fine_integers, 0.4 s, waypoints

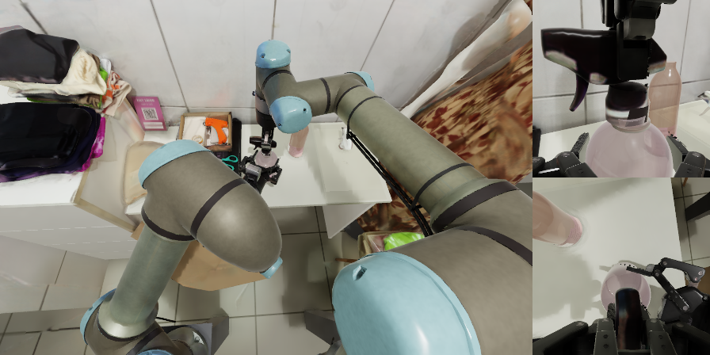R 588 0 199, -1 1 -100, -98 18 1, 25. L 590 -4 114, 88 -41 -23, -42 -91 0, 79. Camera 145 51 806, 46 -6 -89, -6 -100 3
58808,43,19908,20043,-24104,-217,2465,59049,-423,11449,22133,-4892,17578,7877

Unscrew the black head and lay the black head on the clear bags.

58739,560,20037,28846,-12387,-118,45,59032,-406,11256,22167,-4927,17546,3984
